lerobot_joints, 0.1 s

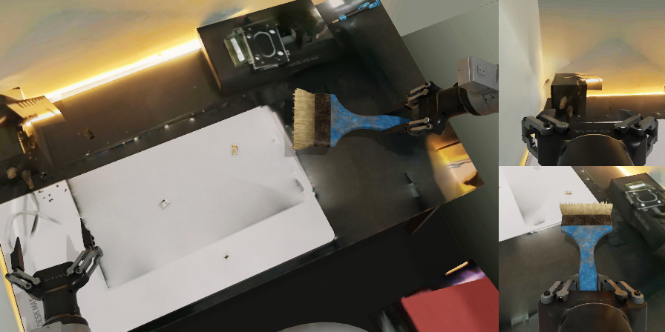R joints -50 21 9 79 22 -11 -63, 488 -411 54, 35 50 -79, 87 -48 9, 30. L joints 79 -82 -32 -116 -7 25 7, 547 204 115, 96 -14 -25, -14 -99 1, 102. Camera 158 33 1090, 33 -16 -93, -44 -90 0
{"right_j1.pos": -49.7, "right_j2.pos": 21.2, "right_j3.pos": 8.8, "right_j4.pos": 78.6, "right_j5.pos": 21.5, "right_j6.pos": -10.6, "right_j7.pos": -63.2, "right_grip.pos": 29, "left_j1.pos": 79.3, "left_j2.pos": -82.2, "left_j3.pos": -31.9, "left_j4.pos": -116.0, "left_j5.pos": -7.2, "left_j6.pos": 25.4, "left_j7.pos": 6.6, "left_grip.pos": 100}

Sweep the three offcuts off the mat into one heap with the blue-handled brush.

{"right_j1.pos": -50.8, "right_j2.pos": 19.7, "right_j3.pos": 10.4, "right_j4.pos": 87.3, "right_j5.pos": 21.8, "right_j6.pos": -11.2, "right_j7.pos": -60.4, "right_grip.pos": 0, "left_j1.pos": 79.3, "left_j2.pos": -82.2, "left_j3.pos": -31.9, "left_j4.pos": -116.0, "left_j5.pos": -7.2, "left_j6.pos": 25.4, "left_j7.pos": 6.6, "left_grip.pos": 100}
